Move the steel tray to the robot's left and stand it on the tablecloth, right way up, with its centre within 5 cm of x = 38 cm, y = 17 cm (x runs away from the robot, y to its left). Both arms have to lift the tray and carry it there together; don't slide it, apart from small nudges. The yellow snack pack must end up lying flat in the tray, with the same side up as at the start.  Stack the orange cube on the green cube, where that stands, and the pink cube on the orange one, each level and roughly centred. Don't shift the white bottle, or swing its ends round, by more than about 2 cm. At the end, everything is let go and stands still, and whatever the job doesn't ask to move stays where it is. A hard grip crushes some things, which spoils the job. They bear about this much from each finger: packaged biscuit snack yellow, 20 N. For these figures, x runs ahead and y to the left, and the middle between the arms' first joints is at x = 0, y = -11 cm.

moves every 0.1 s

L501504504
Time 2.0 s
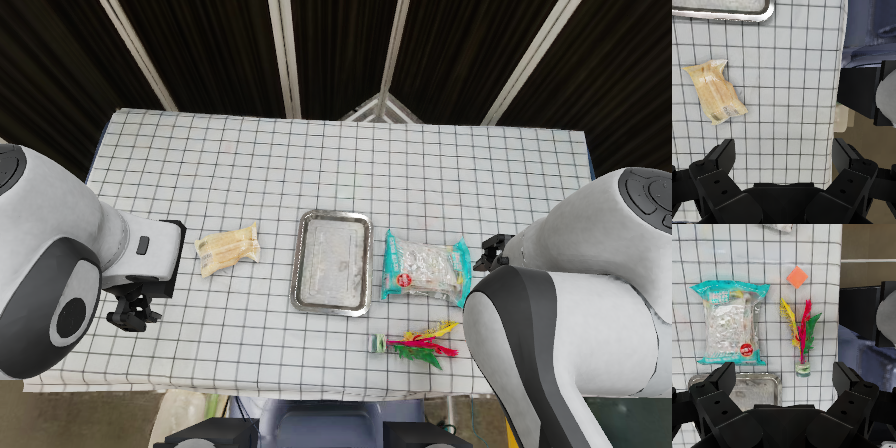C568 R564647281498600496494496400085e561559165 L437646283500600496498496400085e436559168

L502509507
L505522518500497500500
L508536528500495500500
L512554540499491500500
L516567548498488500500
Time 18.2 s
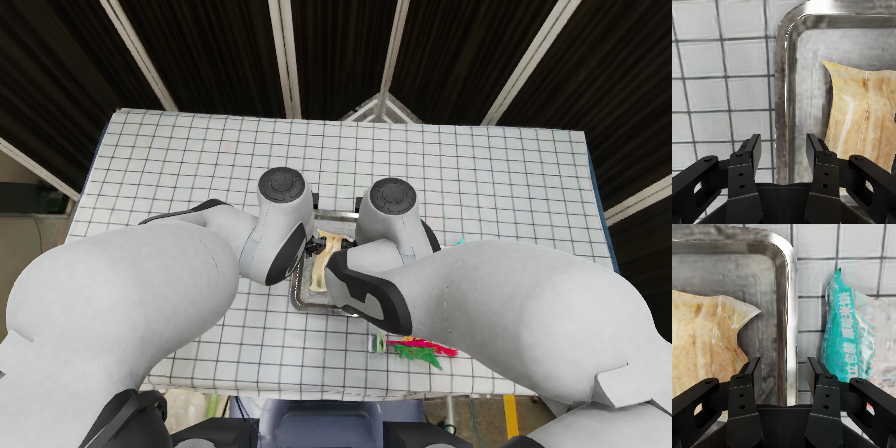C568 R526707314500600500600500493041e550561237 L484706317500600500600500493041e454563241

hold
hold
hold
R499504500 L500504502
R498508502 L500508504500501499500
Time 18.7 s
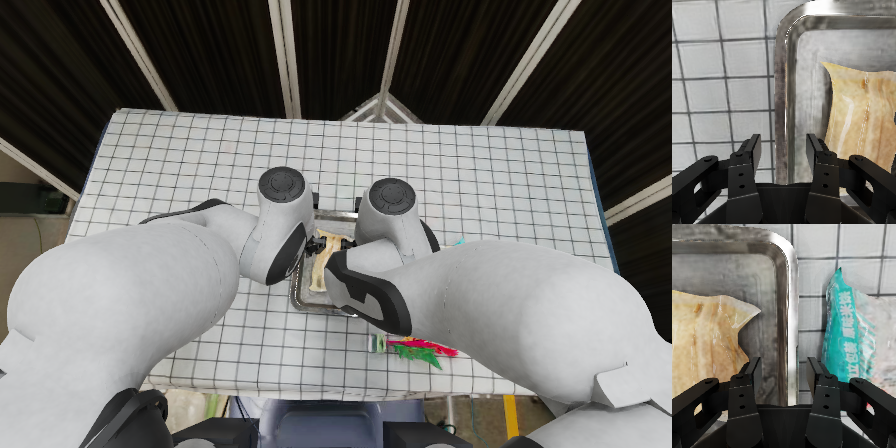C568 R526707314501600500600500492041e550561238 L485707317500600500600500493041e454563241

R499515502499501500500 L500515504
R499523502 L499522504
R499524503 L499522503
R499523503 L499520503
R499517501 L498513501
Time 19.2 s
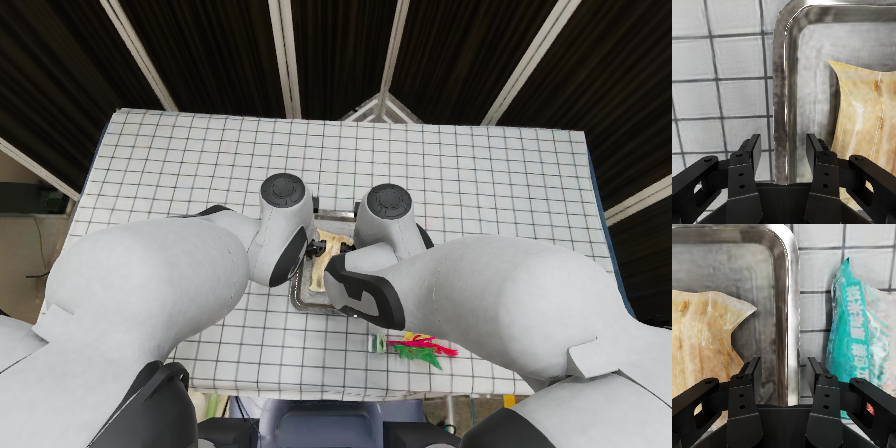C568 R526713313501600499600499492041e549564241 L484713317500600499600500492041e456566245

R500510500 L498506499
R500504500 L498501499
L498498499
L498498500
L498498499
L498498499
L498498499
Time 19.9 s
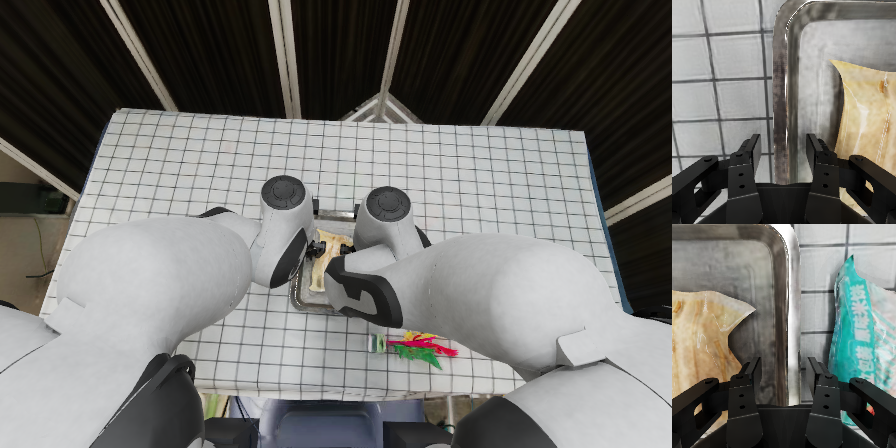C568 R526714313501600499600499492041e549564243 L484714317500600499600500492041e456566246

L498498499
L498498498
R500502499 L498499497
R501502498 L500498497
R500502499 L501498497
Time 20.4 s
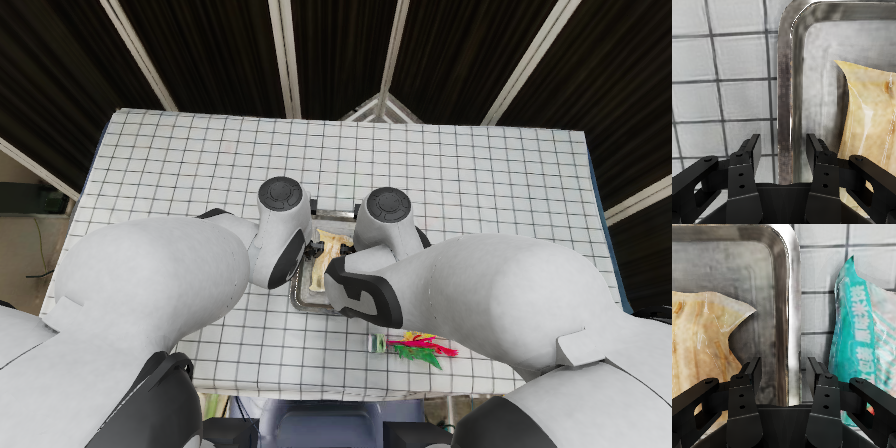C568 R526714313501600500600499492041e549564243 L483715317500600500600500492041e456566246

R500501499 L502497498
L501497499
L500497499
L500497500
L499497499
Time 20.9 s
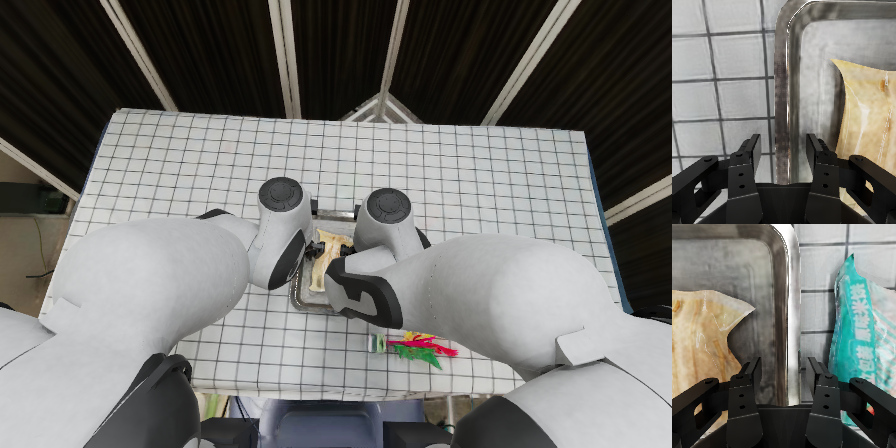C568 R526714313501600500600499492041e549564243 L484714317501600500600499492041e456566246

hold
hold
hold
hold
R500500500500500501460 L500501500500500501460
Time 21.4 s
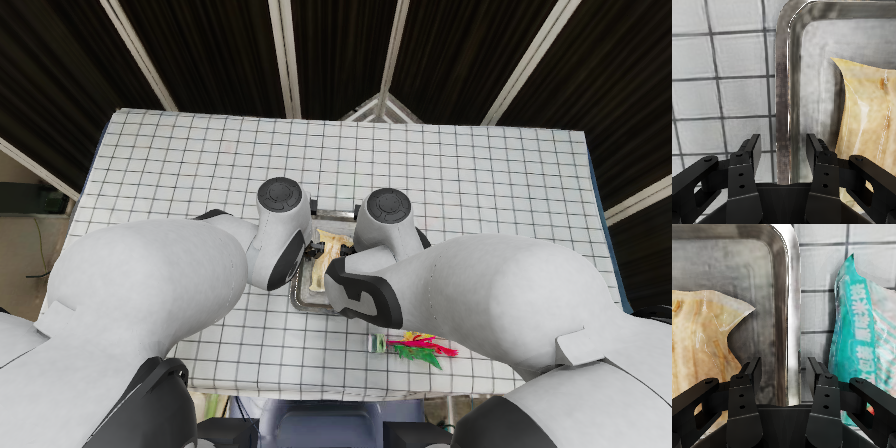C568 R526714313501600500600499492040e549564243 L484714317501600500600499492039e455566245

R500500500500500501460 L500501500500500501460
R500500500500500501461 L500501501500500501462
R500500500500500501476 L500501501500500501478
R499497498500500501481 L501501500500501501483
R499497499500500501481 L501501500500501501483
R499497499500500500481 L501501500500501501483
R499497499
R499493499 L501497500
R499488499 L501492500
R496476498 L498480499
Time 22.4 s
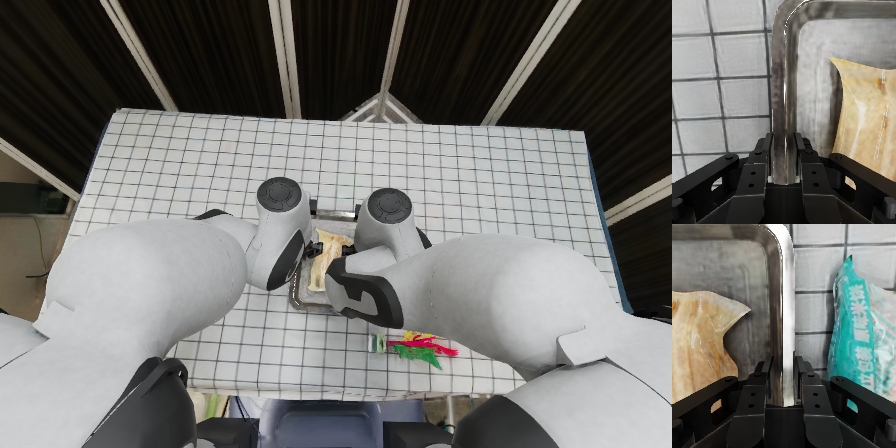C568 R526714313500600500600500491019e549564242 L484713317500600500600500492017e455565245

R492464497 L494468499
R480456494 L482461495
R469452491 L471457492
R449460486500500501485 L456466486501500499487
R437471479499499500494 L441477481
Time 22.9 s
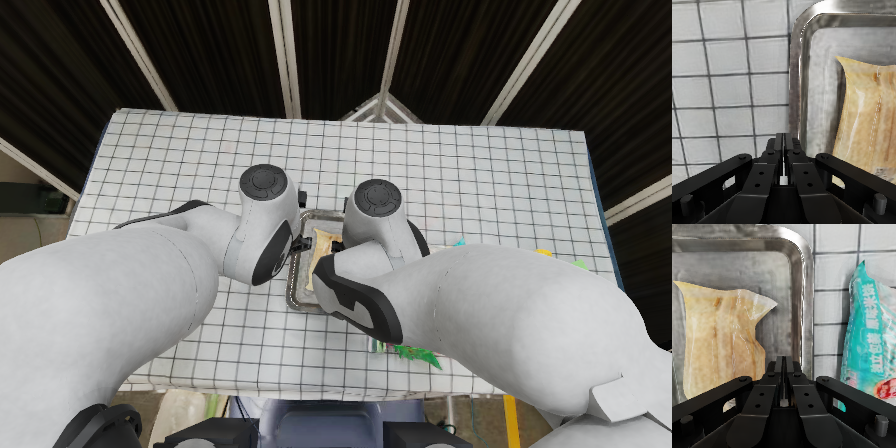C568 R517704312499600501600501491002e549561236 L476703316500600500600500492001e451560237

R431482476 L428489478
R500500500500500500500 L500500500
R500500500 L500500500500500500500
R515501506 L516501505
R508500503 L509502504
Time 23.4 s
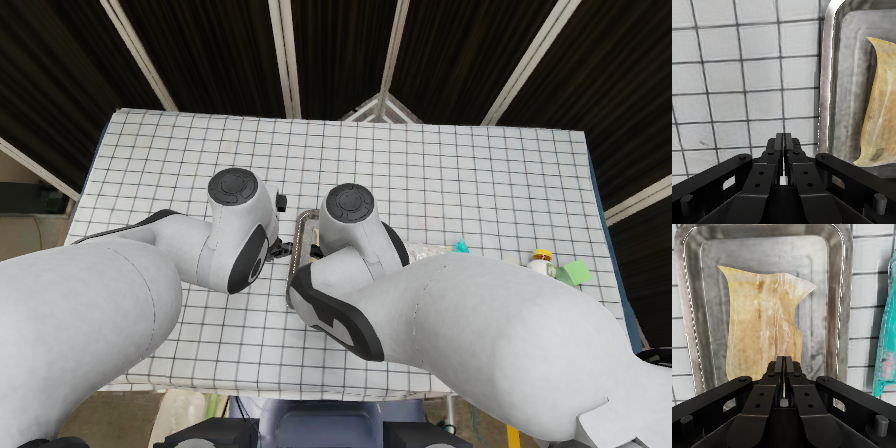C568 R509703309499600501599502489002e547560234 L469701313500600499599500490001e447558233

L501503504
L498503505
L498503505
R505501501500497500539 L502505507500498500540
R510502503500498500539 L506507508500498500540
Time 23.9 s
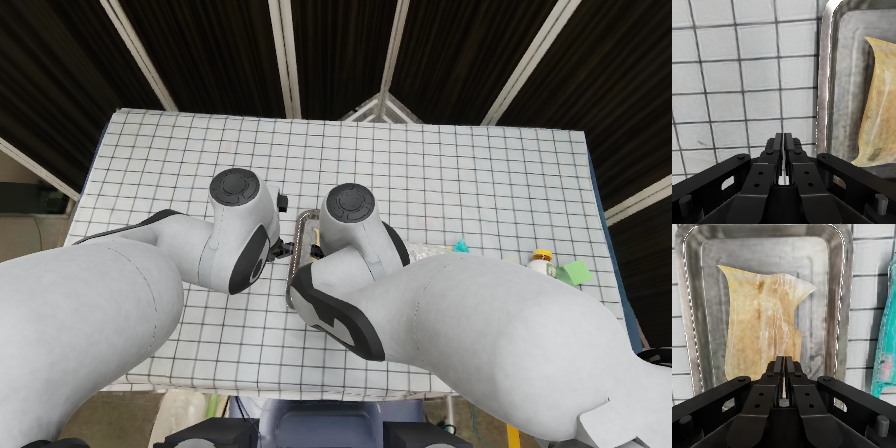C568 R509703310499600501600501491009e547560234 L469701313500600499600500490010e447558233

R522505506500498500538 L516511512500498500538
R532508510499499499526 L526515514500497500524
R540510512499499499514 L534519517500497500511
R544512514499498499500 L538521518
R536510512 L533520517
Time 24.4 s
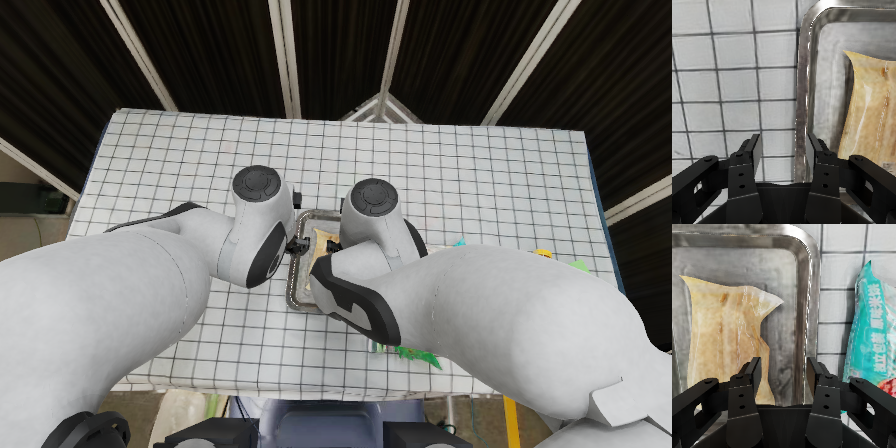C568 R520705313500600500600500494041e549561236 L477704316500600499600500493041e450560237

R528509509 L526517515
R516505505 L516513512
R507503503 L508508509
R503501502 L504505507
R502500501 L503504506
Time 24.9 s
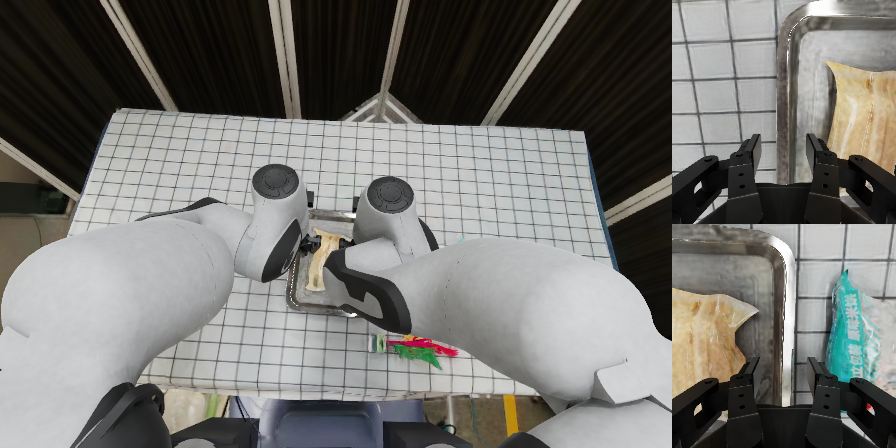C568 R525707314500600500600500495041e551561238 L482707318499600499600501493041e453563241

R502500501 L503503505
R502500501 L503503505
R502500501 L503504505
R502500501 L503504504
R502500501 L502503502
L502502501
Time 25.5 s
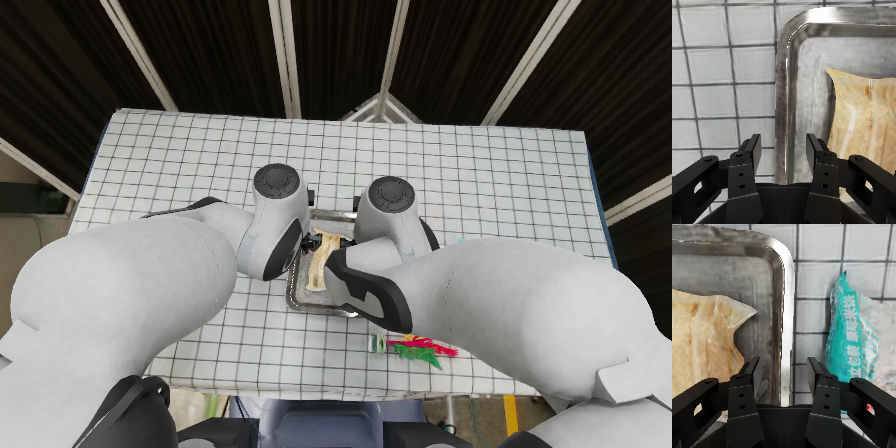C568 R525707314500600500600500495041e551561238 L482708319499600500600501493041e454563242

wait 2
L501498499
L501499498
L500499498
L500499498
hold
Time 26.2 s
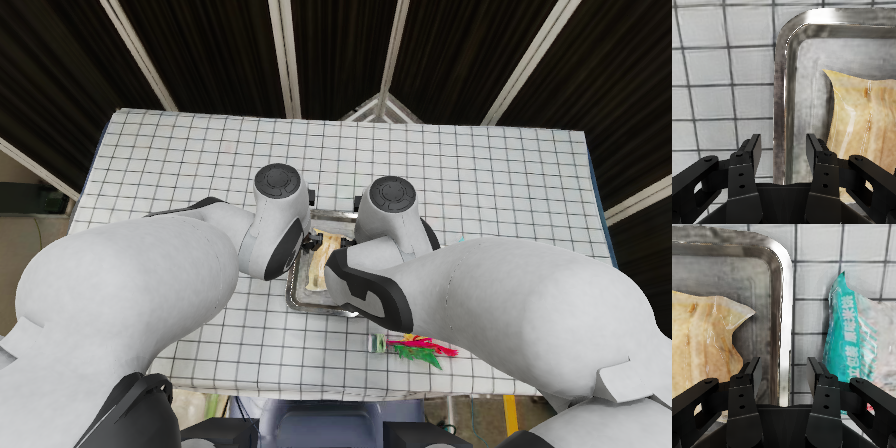C568 R526707314500600500600500495041e551562238 L483708319500600499600500494041e454564243

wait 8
R498504501 L499503500
R496508503500501500500 L500506502
R496516502 L499514501501501500500
R496522501499502500500 L499521501
R496523501 L499524501
R497520502 L499524501
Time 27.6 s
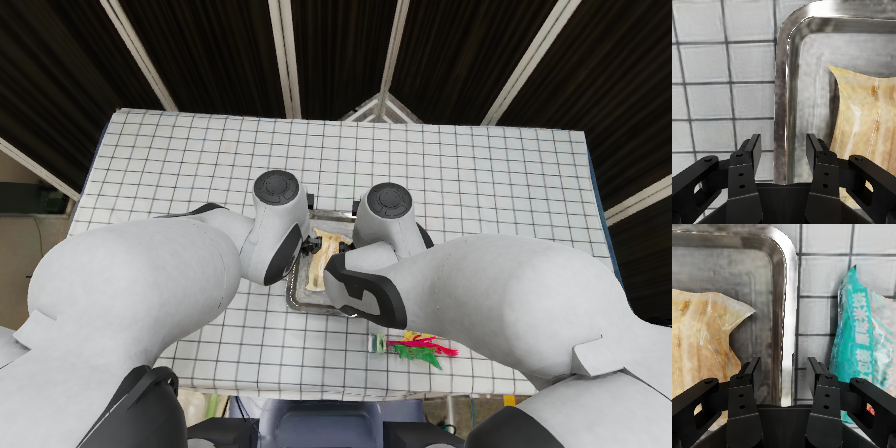C568 R525712314500600500600500495041e550564241 L482711318500600500600500494041e455565244

R498513501 L499518500
R499506499 L499512499
L499507500
R499498500 L500505501
R499498500 L500504502
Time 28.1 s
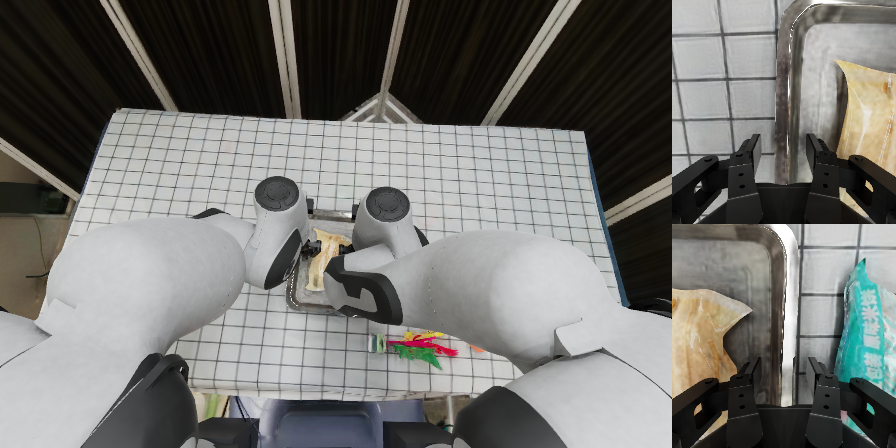C568 R525715313500600499600500495041e549565244 L482714318500600500600500494041e455566246

R499498500 L500504502
R499498500 L500504502
R499498500 L500504502
R499498500 L500504502
R499498500 L500503502
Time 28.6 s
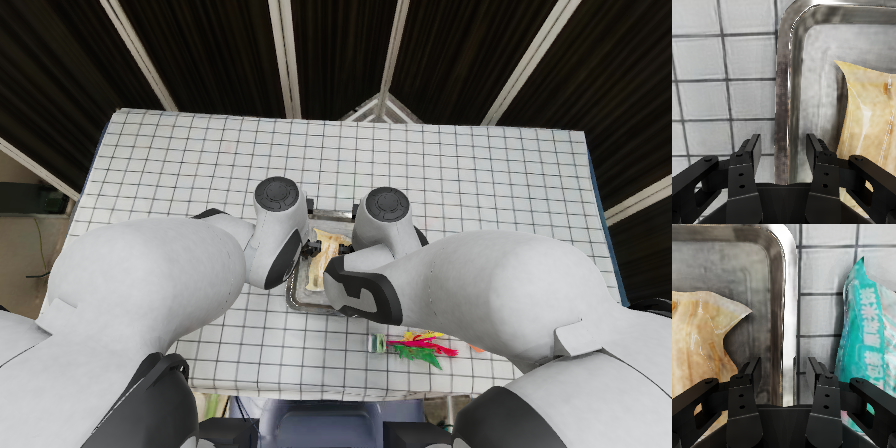C568 R525715313500600499600500493041e549565244 L482714318500600500600500494041e455566246

R499498500 L500503501
R499498500 L500502502
R500498500 L500501502
R500498500 L500500502
L500499502
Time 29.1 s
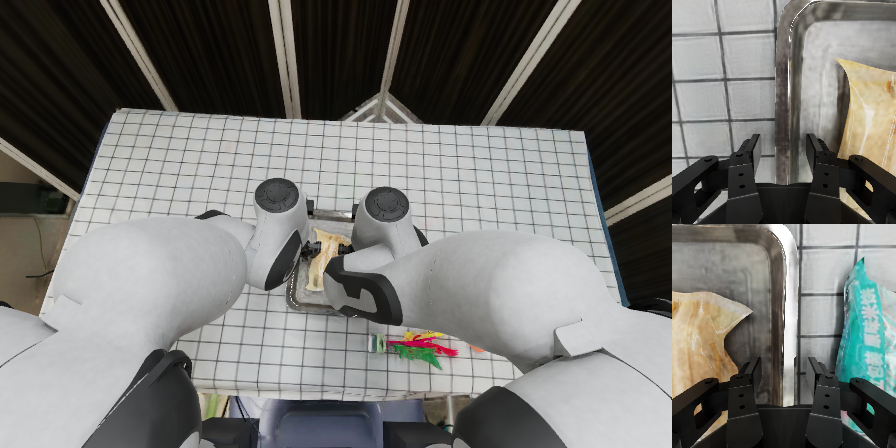C568 R525715314500600500600500493041e549565244 L482715318500600500600500493041e456566246

L501499502
L500499502
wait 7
R501500498
R501500498
R501500498
R501500498
R501500498
hold
hold
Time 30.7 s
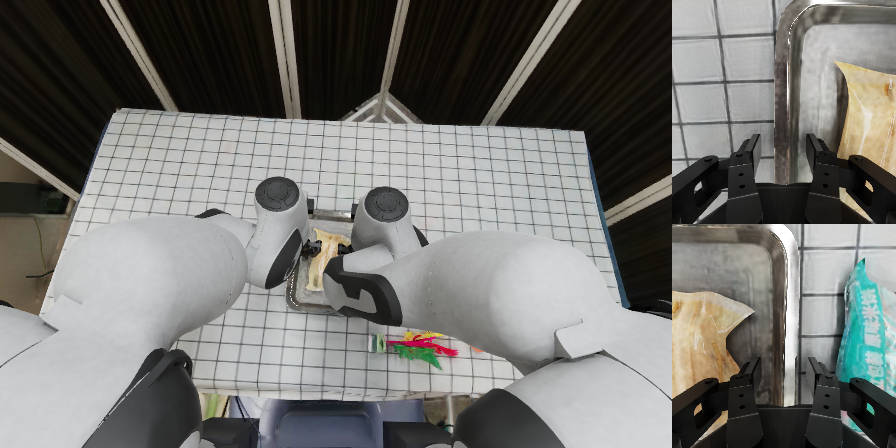C568 R525715313500600500600500493041e549565244 L482715318500600500600500493041e456567246

hold
hold
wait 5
R500500500500500500460 L500500500500501500460
R500500501500500500460 L500500500500501500460
R500500501500500500461 L500500500500501500462
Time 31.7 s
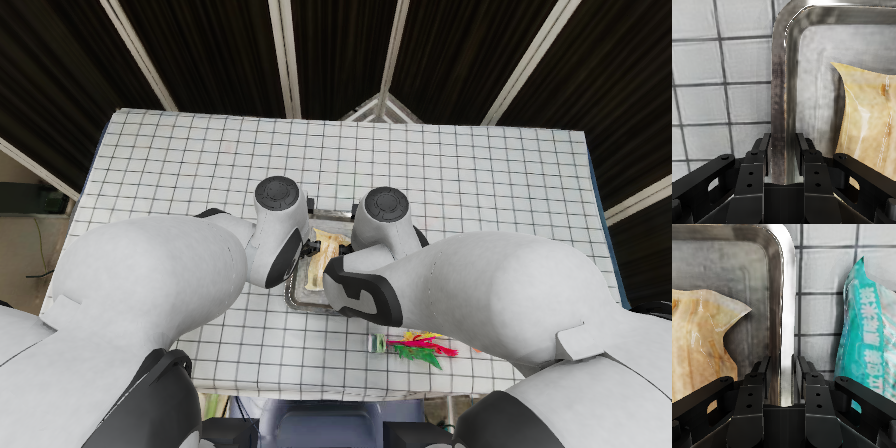C568 R525715313500600500600500493022e549565243 L482715318500600501600500492021e456567246

R500500500500500500476 L499501499499500500478
R501501500500500500481 L498502498499500500480
R501501500500500500481 L498502498499500500480
R501501500500500500481 L498502498499500501480
L498502498
L498502498
L498502498
L498502498
L498502498
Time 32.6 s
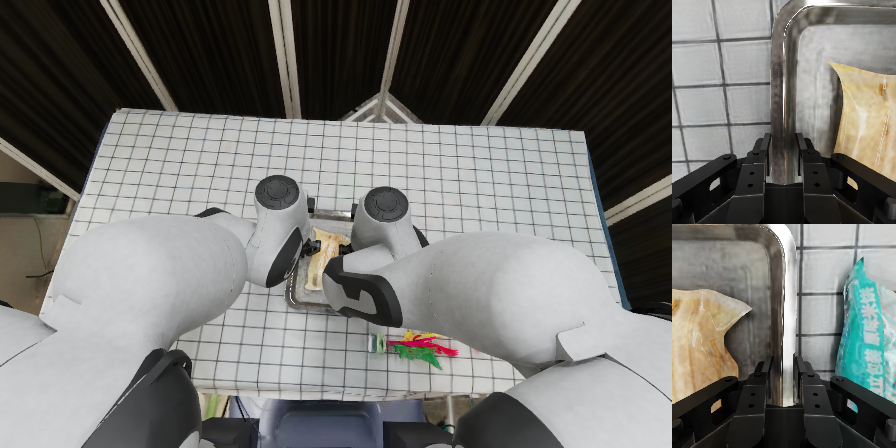C568 R524714313500600500600500493019e549565243 L482714319500600500600500492020e456567246

L498502498
R501497500 L498497498
R501493500 L498493498
R498480499 L495481497
R495468499 L492469497
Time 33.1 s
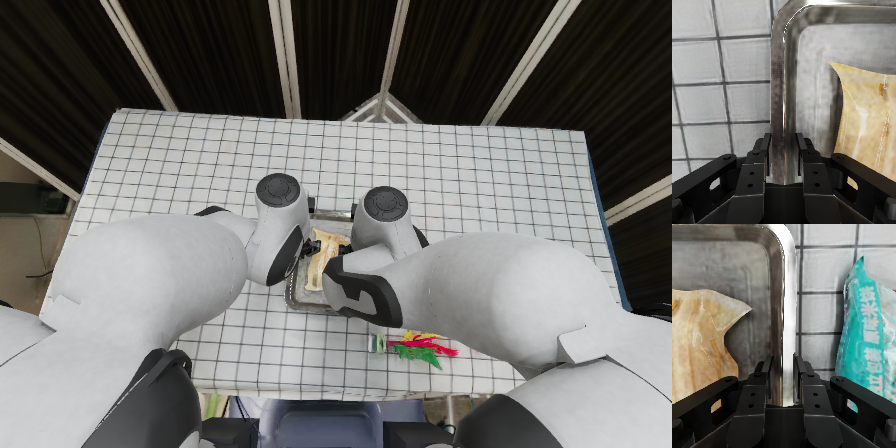C568 R524714313500600499600500493019e549564242 L482714318499600498600500492020e455566246

R483461496 L480461494
R471457494 L469455493
R453464489 L451462488503500499490
R440473484 L437470483504500499490
R431482480 L429479479504499499490
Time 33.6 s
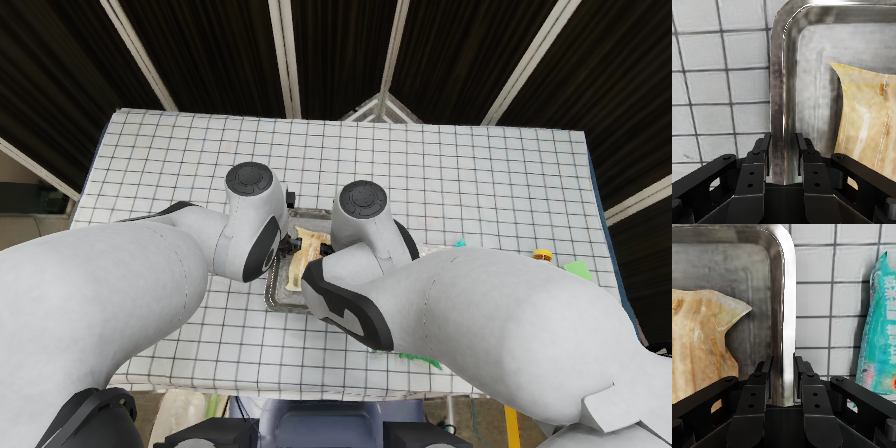C568 R511704310499600500600501492019e548561235 L469705315499600496600501492020e449561238

R429489480 L427485478504499499490
R430492481 L428487480505499499490
R432494484 L430487483506499499490
R433496486 L430487486507499499490
R433499487 L430487487507499500490
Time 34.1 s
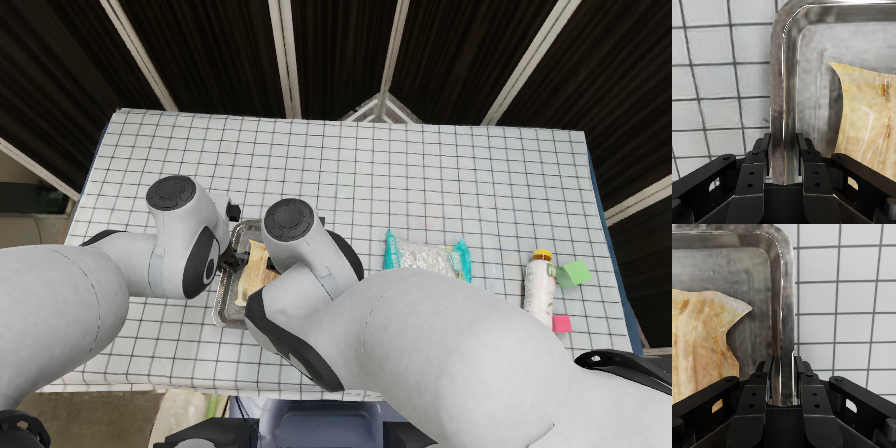C568 R485701301499600501600502493017e541561233 L443704306500600493600500492021e440557232

R432501487 L429487488508500500490
R431502487 L428487488508500500490
R433505487 L430489489508500500490
R435507488 L432490490508500501490
R446517491 L443500494508500501490
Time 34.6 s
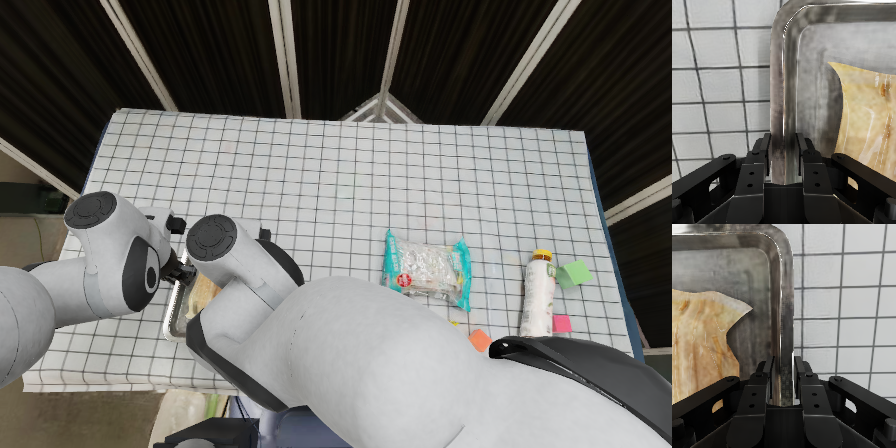C568 R460701295498600502600502493017e532565235 L418705299501600493600498493021e434556229

R457527494498500497490 L454509498508501502490
R473533499498500497490 L470515503508501502490
R485537502498500497490 L482521507507501501490
R493534505 L491519510506501501490
R496530507 L494515512506502502490
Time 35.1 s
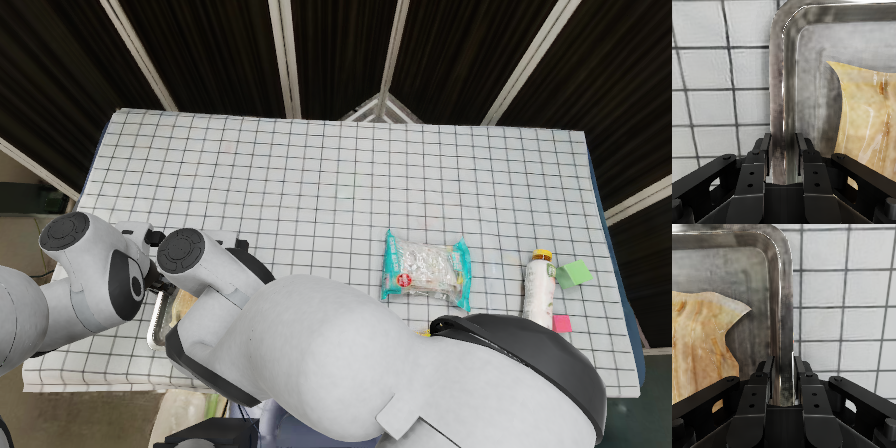C568 R451708292500600500600500494017e525571239 L409712295501600495600498494020e432558234

R497523508 L495508514506502502490
R497517509 L494503515506502502490
R496512508 L494499514506502501490
R496510507 L494498513505502501490
R496510507 L494498513505502502490
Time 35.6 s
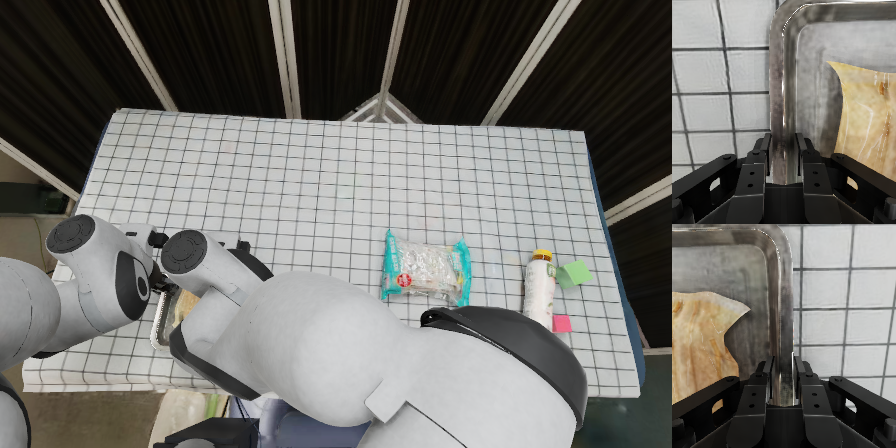C568 R451711292500600500600500494017e524573241 L409714296501600495600498494020e432559237

R496510507 L494498513505501502490
R496510507500501500527 L494498513505501502524
R497509506500501500527 L495498512505501502524
R498508503500500500527 L496497509504501501524
R497504501500500500517 L500498504502500500513
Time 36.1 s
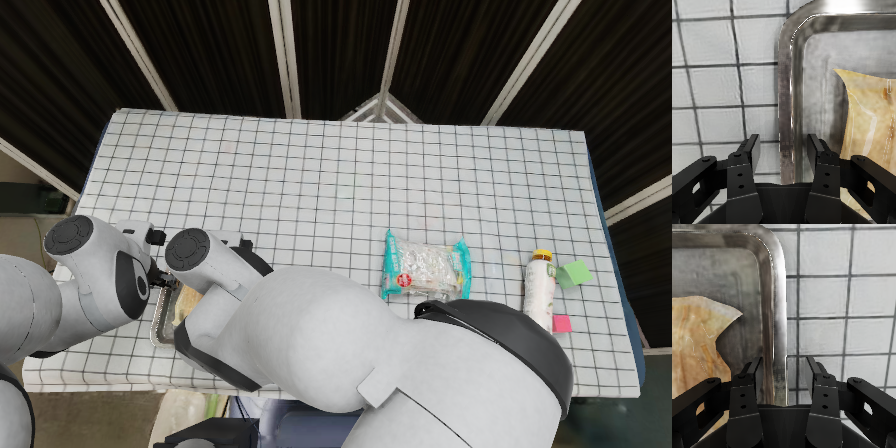C568 R453714294502600500600498493041e523575242 L406714299499600500600501492043e432559238

R493498499500500501505 L504498500
R491495498 L506499499
R493494498 L506499499
R496496497 L505499498
R499497496 L503499498
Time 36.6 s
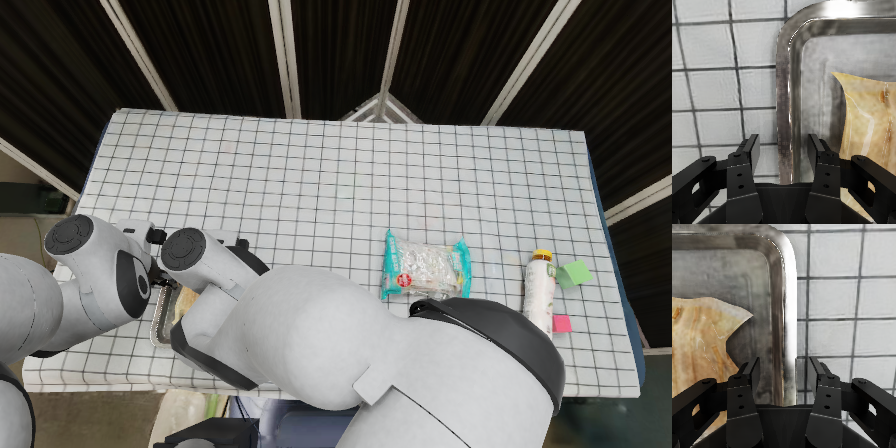C568 R450714294501600500600499493044e522576243 L407713299499600500600501492043e432559238

R501498497 L502499498
R502498498 L502499498
R503499499 L502499498
R503499499 L502499498
R503499499 L502499498
R503499499 L502499498
R503499499 L502499498
R503499499 L502498499
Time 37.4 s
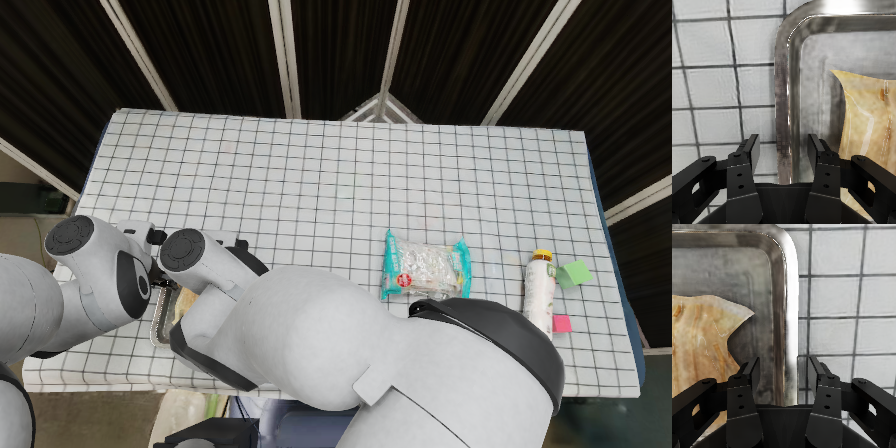C568 R450714294501600500600499493044e522575242 L407714299499600500600501492043e432559238

R503498499 L501498500
R502498499 L501498500
R502498500 L501498500
R502498500 L501498500
R501498500 L501498500
R501498499 L500498500
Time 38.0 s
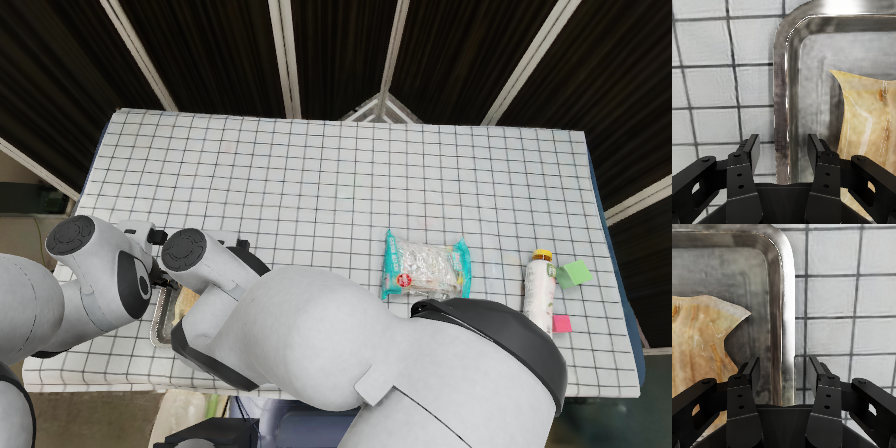C568 R451714294501600500600499493044e522575242 L408714299500600500600500492043e432559238

L500498500
hold
hold
hold
hold
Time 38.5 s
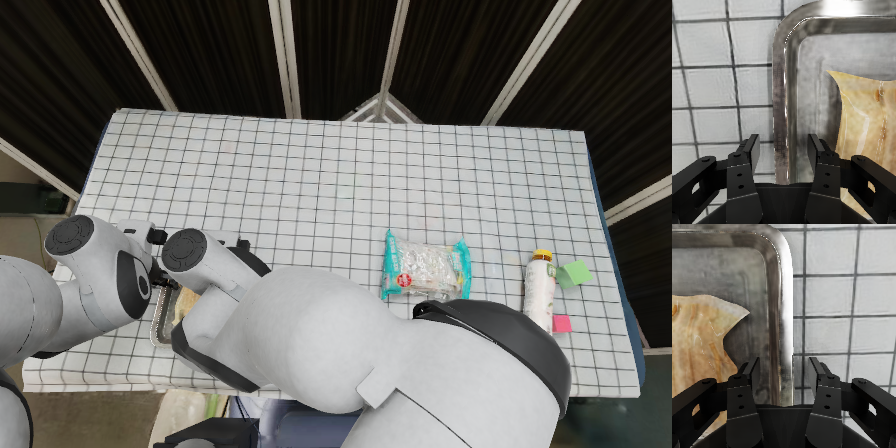C568 R451713294501600500600499493044e523575242 L408713299500600500600500492043e432559237

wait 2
R499493500 L499494500
R499486500 L499487500
R500466500 L500470500
R503448500 L500454501
R517439498499501500515 L494441501501501500540
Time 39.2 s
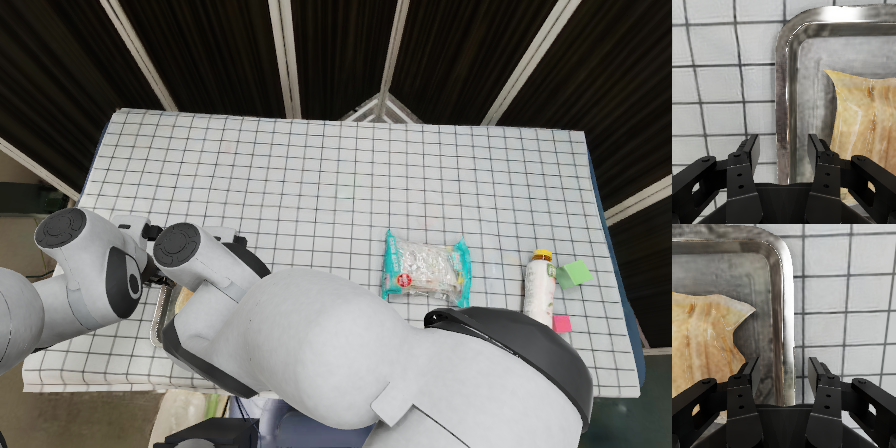C568 R450706294501600500600499492044e526571239 L407706299500600499600500493045e432556230

R531438496499502501515 L489433501501501500540
R557455492498504501514 L477435501502501500539
R578473489498505500500 L467439501501500501526
R593489486497507500500 L457446502501500502513
R598497484496509500500 L451453503
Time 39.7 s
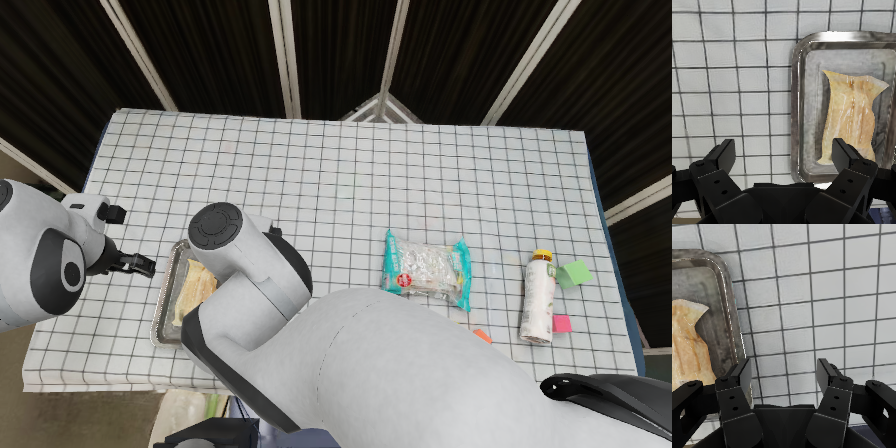C568 R472692291501600495599498483059e540560228 L401684299502600500600498494085e429552209

R597499484497511502500 L457465504500501503500
R595498486498512503500 L464475504499503503500
R593497488498512503500 L476487503499504503500
R592496488498513503500 L484494502498504503500
R591495489498514503500 L488499501498504503500
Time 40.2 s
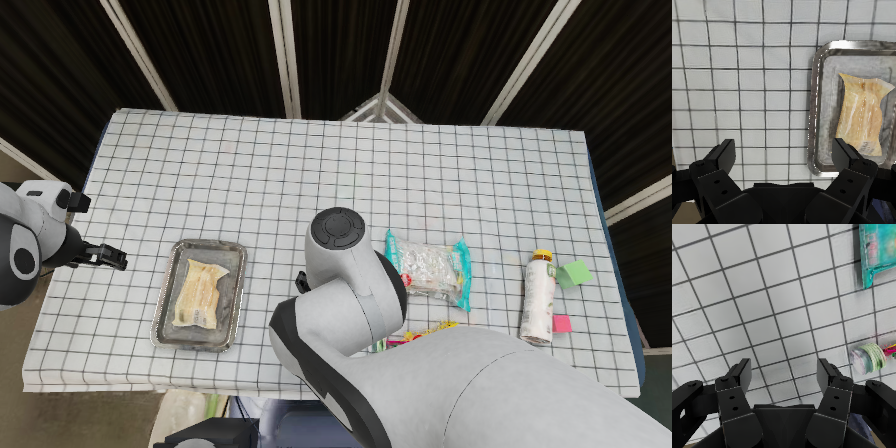C568 R507693285498599488594497466059e552553215 L393676300502600501600498496085e428552204

R590495489498514504500 L489500501499504503500
R590495489498514504500 L489500501499504503500
R590494488497514504500 L489500501499504503500
R590494487497513504500 L490500502499503502500
R589493488497513504500 L492500502
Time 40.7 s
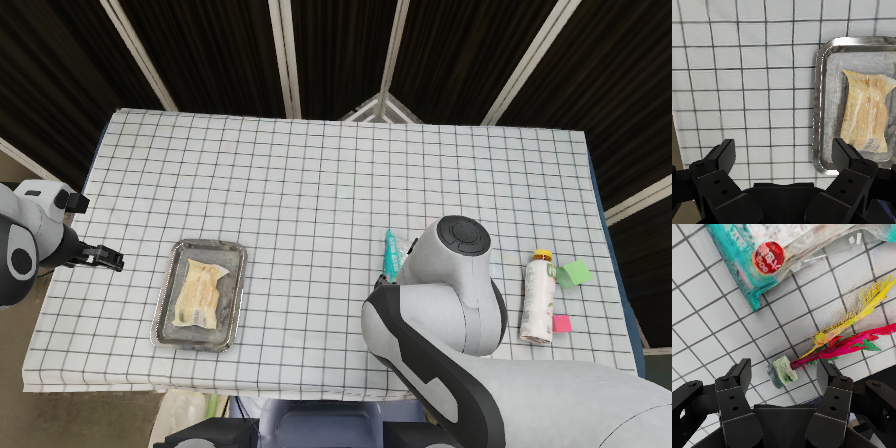C568 R542693280491598484585499447059e562551204 L391675300501600501600500493085e428552204

R590494489497512504500 L494501502
R592494489498511503500 L497503502
R593496490498509502500 L499504502
R594499490498508502500 L500504501
R585508491498506501500 L500503501
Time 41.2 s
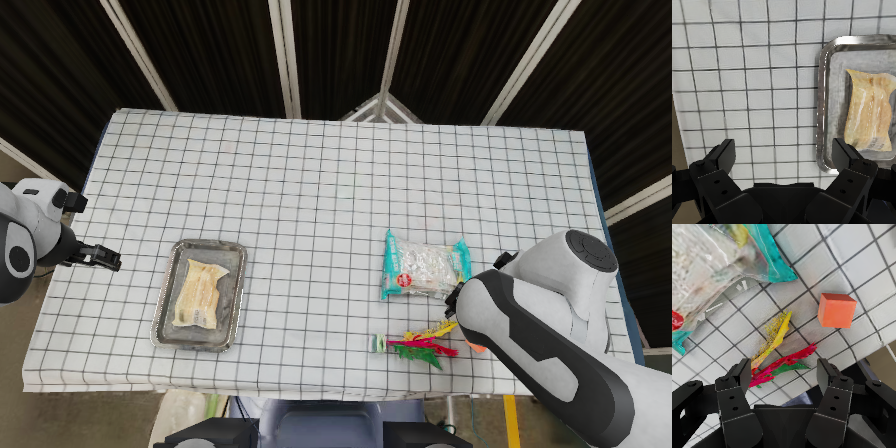C568 R575692274482597483574502433059e567552200 L390675300500600500600500492085e428552205

R577517494498505500500
R555523499497502499500
R538529503497499497500
R525525507497497496500
R517520509497496496500
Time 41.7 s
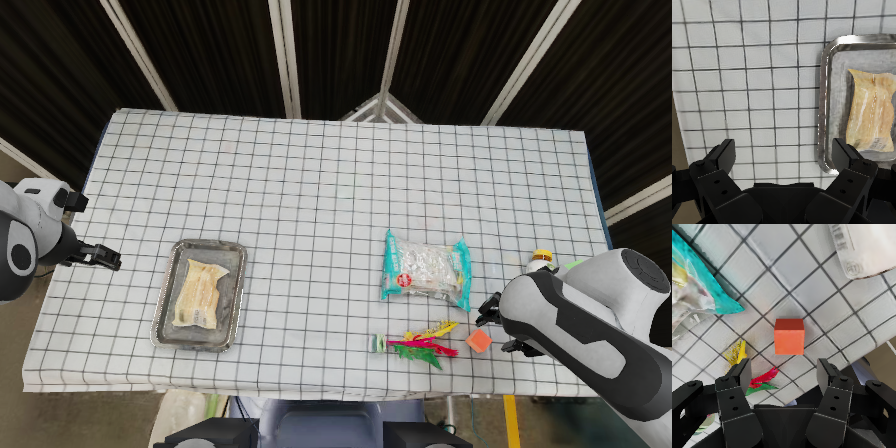C568 R589697270479596483570502429059e570552204 L390676300500600499600500492085e428552206

R514513510498497497500
R512508511499497497500
R511506512500497498500
R510506511500497498500
R509506509500497498500
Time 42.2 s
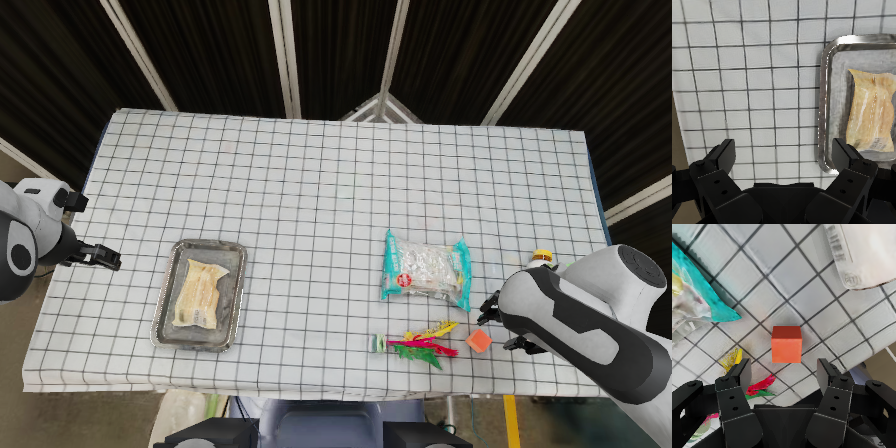C568 R590698272481597482571501430059e570552208 L390676300500600499600500492085e428552206

R507506506
R504505502
R502503500
hold
R500498499
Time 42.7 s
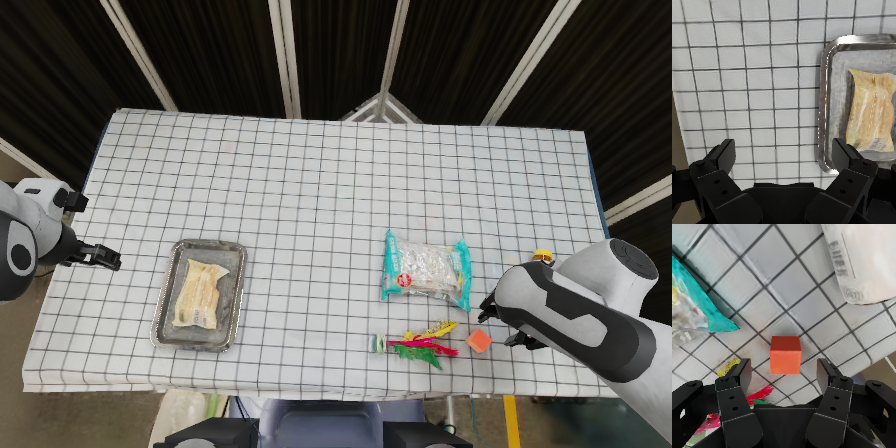C568 R592701273482597481572499431059e570553213 L390676300500600499600500492085e428552206

R500497499
R499497499
R499497499
R498497499
R498497499
R498497499
R498497499
R498497499
R498497499
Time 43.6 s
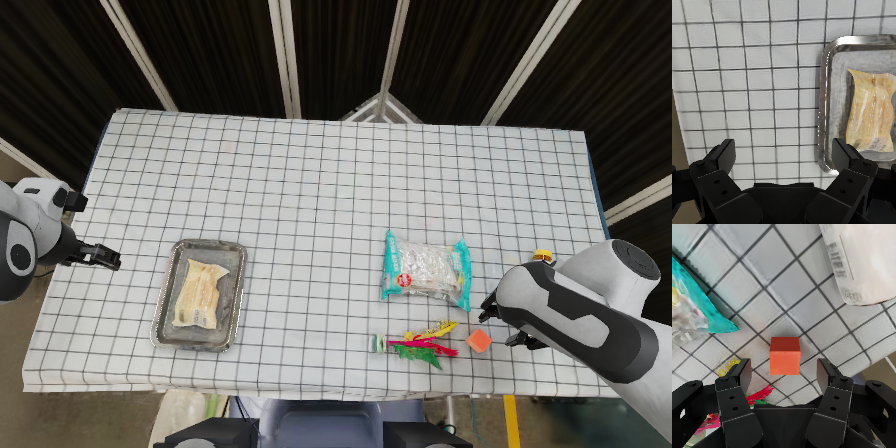C568 R592700273482597481572500431059e570553212 L390676300500600500600500492085e428552206

R498498498
R498499497
R498500497 L502501499
R499500498 L502501499
hold
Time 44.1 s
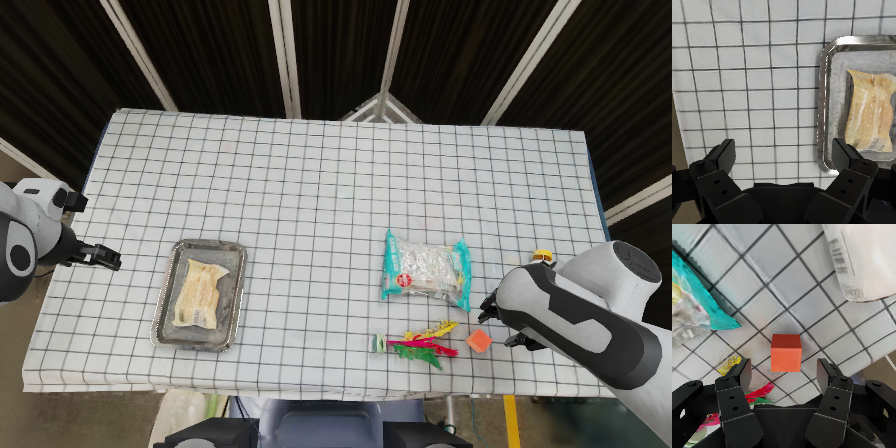C568 R592700273482597482572500431059e570552211 L390676300500600500600500492085e428552206

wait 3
R501505501
R501509502
R498520499
R496532496
R494540495
R494544494
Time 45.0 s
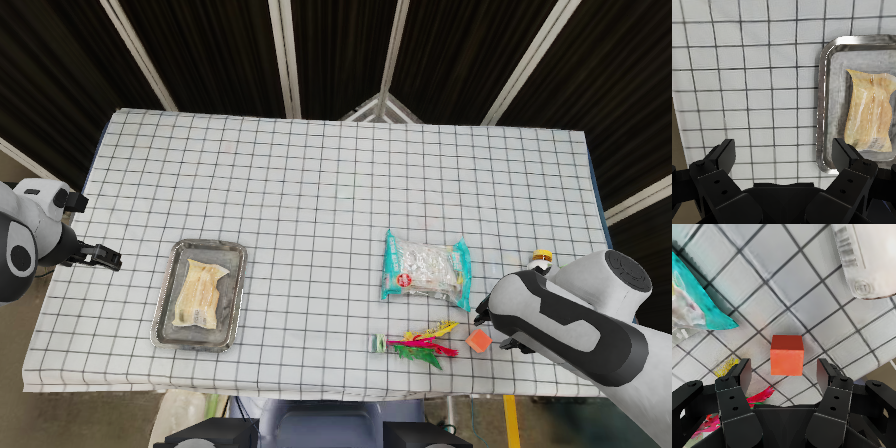C568 R590704271482597483572501431059e570553213 L390676300500600500600500492085e428552206

R497540496
R499534498
R499525499
R499518498
R499513500
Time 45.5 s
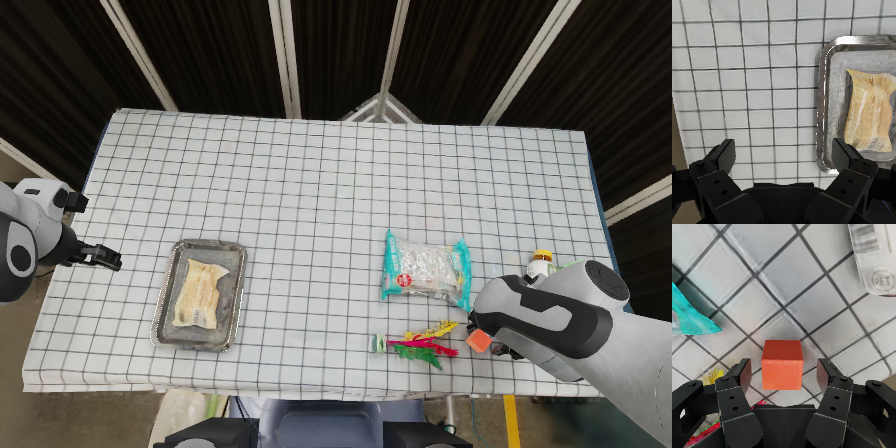C568 R589711269483597482573500431059e570555222 L390676300500600500600500492085e428552206

R499511501
R499510502
R499510502
R499510502499501500460
R499510502499501500460
R500509502499501500460
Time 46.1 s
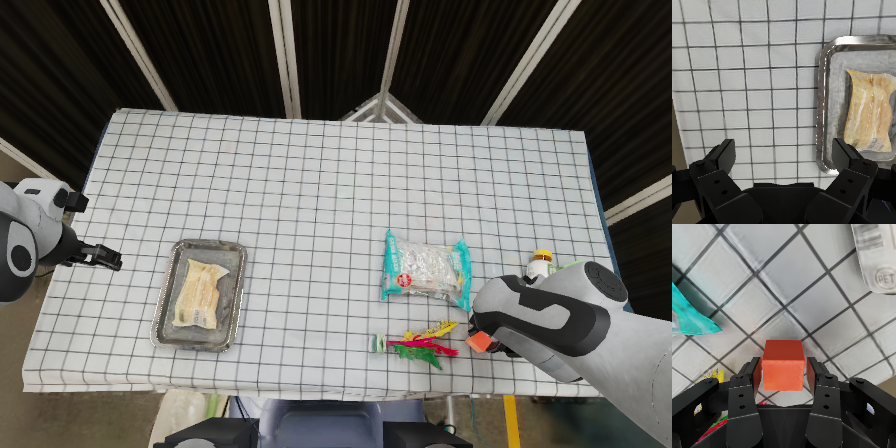C568 R589712269482597482572500431036e570555222 L390676300500600500600500492085e428552206

R501508502499501500460
R501505501499500500469e500503509
R502505501499500500469
R502505501499500500469
R502505501
R501500499
R500494496
R500476496
R500459496
